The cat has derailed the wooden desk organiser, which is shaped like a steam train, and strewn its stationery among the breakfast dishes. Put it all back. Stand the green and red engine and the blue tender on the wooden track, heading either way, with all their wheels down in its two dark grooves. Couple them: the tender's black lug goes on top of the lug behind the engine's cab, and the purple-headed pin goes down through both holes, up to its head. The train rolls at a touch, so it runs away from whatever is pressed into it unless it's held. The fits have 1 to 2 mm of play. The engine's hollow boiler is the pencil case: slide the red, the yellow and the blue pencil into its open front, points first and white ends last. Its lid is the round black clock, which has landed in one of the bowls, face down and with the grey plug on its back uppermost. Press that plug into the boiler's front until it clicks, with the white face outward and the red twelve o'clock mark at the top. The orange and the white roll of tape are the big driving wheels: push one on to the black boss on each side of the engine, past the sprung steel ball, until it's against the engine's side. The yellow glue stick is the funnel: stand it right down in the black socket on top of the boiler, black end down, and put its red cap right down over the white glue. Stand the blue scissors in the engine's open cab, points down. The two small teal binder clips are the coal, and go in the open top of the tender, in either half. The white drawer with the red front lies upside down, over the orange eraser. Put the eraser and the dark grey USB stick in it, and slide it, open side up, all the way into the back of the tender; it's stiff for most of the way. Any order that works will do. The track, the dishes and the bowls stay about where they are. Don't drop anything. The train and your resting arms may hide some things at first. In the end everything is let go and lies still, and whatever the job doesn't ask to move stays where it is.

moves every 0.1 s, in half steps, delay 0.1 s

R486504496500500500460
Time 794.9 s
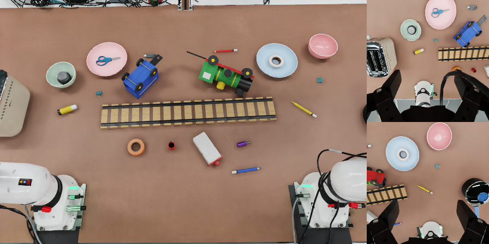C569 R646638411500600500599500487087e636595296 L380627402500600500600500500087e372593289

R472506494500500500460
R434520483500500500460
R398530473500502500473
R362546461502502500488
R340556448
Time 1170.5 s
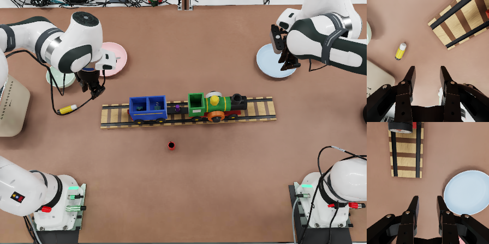C569 R592701386501600500489500599031e627593278 L401716364469594484576514436044e375592282

L358594519472554522500
L376620521470550520500
L390640525472548516500
L414644525476540514500
L430638523480534512500
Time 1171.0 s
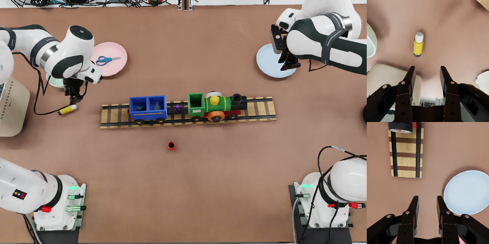C569 R592701386501600500489500599031e627593278 L376731365454586478551506414044e377594293

L454610522486526508500
L468580524492520506500
L482548526498514504500
L488526526502510504500
L490514524504508502500
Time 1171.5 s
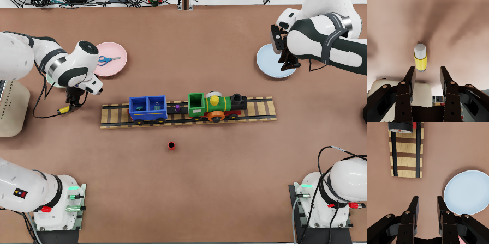C569 R592701386501600500489500599031e627593278 L369747365449582475542498409044e381600307

L492510522504508502500
L492512518504508502500
L490512518504508502500
L492512514504506502500
L496512508
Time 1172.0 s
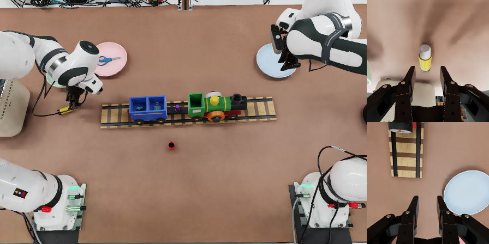C569 R592701386501600500489500599031e627593278 L369747367448582477539499408044e381600308

L500510502
L502506498
hold
hold
L502496500
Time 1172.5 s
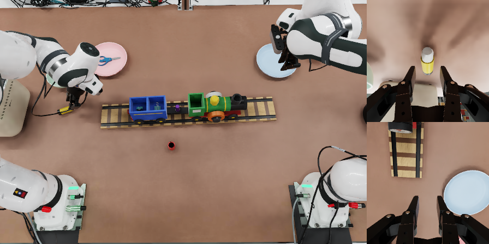C569 R592701386501600500489500599031e627593278 L368749368447582478537499407044e382601309

hold
hold
hold
hold
L494506498
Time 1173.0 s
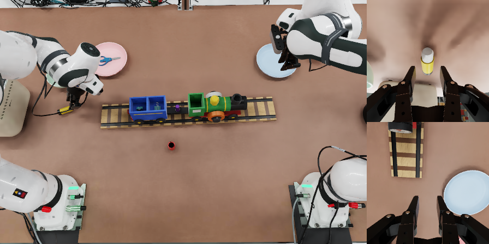C569 R592701386501600500489500599031e627593278 L368749368447582479538500407044e382601309

L490514496
L484524492
L480534488
L480540486
L480542484
L484536486
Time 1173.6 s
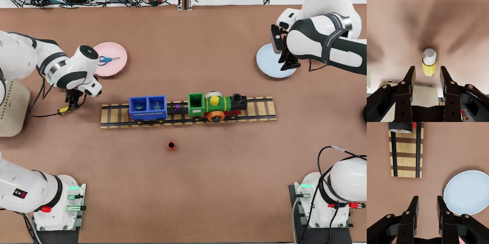C569 R592701386501600500489500599031e627593278 L365752367446582479538501407044e382602311

L486530488
L488522492
L490518492
L492512494
L494510494
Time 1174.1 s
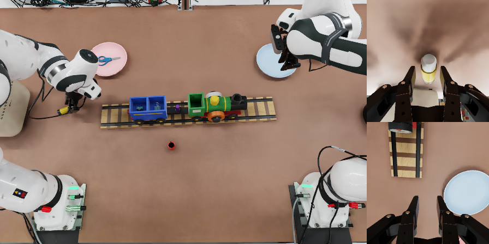C569 R592701386501600500489500599031e627593278 L364756366446581479537501407044e382603313

L496508492
L496508492
L496508492
L496508494
L498506496
L502504498
L504502498
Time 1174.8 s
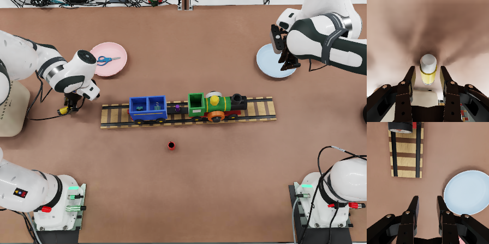C569 R592701386501600500489500599031e627593278 L362757366447582479538501408044e382603314

L506500500
hold
hold
hold
hold
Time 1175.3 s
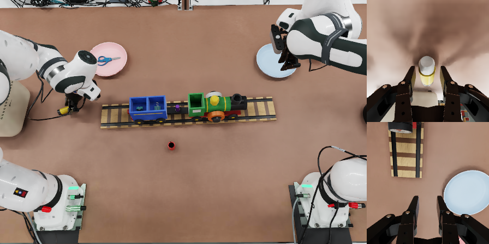C569 R592701386501600500489500599031e627593278 L363757365447582479538500407044e382603314

L498498500500498500460
L498498500500498500460
L500498500500500500460
L500498500498500500474
L502498500498500500474
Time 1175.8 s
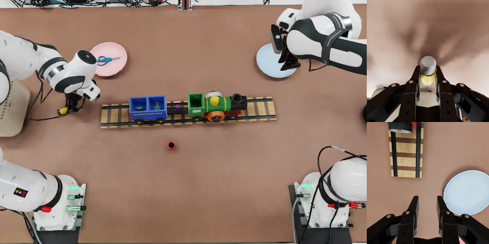C569 R592701386501600500489500599031e627593278 L363757365447582479538500408026e382603314

L502498500498500500474
hold
hold
hold
hold
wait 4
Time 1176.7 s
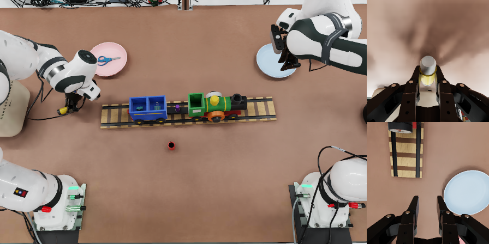C569 R592701386501600500489500599031e627593278 L363757366447582479538500407026e382603314

hold
hold
L500488500
L500472500
L512444500
L524418498
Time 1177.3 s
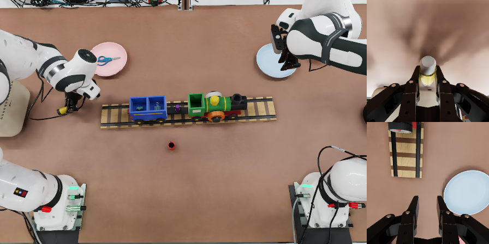C569 R592701386501600500489500599031e627593278 L363756366447581477538499408026e382603313

L568394497
L604380495
L640378493506502498490
L658384494506504500490
L666398494506502500490
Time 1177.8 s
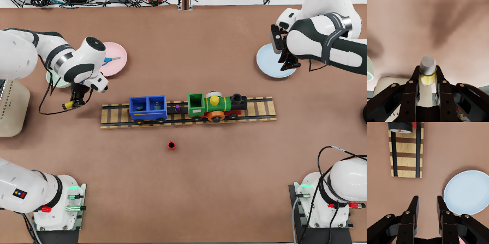C569 R592701386501600500489500599031e627593278 L379740366447582476539497408026e383599305

L668410498506500502490
L668422500506498498490
L668432504504498494490
L658444508504498486490
L650456511502500480490
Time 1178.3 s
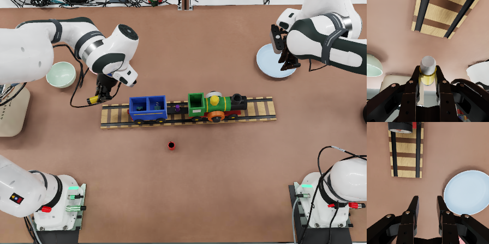C569 R592701386501600500489500599031e627593278 L412724363450584478535496406026e388598299

L636468513500500476490
L628474513498502472490
L622476513498504470490
L622476513498506468490
L626480515500508466490
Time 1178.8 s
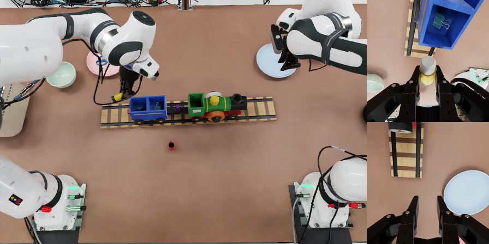C569 R592701386501600500489500599031e627593278 L439717363465591477532488406026e391599299

L628482515502508462490
L628484517502508462490
L628486517502508460490
L626486517504508460490
L626488519504508458490
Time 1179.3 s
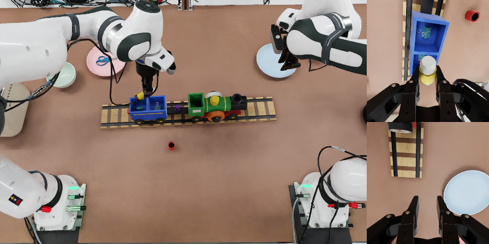C569 R592701386501600500489500599031e627593278 L463712363487596477522480405026e392599300

L626488517504508458490
L624488517504508458490
L618490519506508460490
L612492519506508460490
L604494521506506462490
